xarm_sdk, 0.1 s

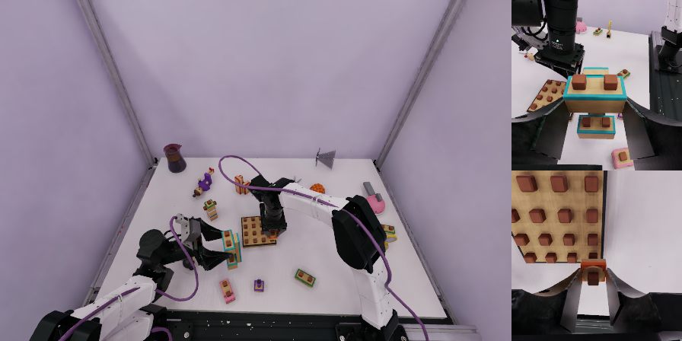R 309 -33 60, 21 1 -98, 11 -99 1, 31. L 199 109 185, 26 -96 8, -96 -26 4, 63. Camera -126 16 825, 70 2 -71, 2 -100 -1
right.set_servo_cartesian([308.7, -33.0, 59.9, 179.3, -12.4, 6.2])
right.set_gripper_position(305)
left.set_servo_cartesian([199.2, 108.8, 184.6, 27.3, -85.1, 77.9])
left.set_gripper_position(630)

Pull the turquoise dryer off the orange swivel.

right.set_gripper_position(0)
left.set_servo_cartesian([201.8, 110.3, 192.4, -0.4, -84.6, 106.3])
left.set_gripper_position(219)
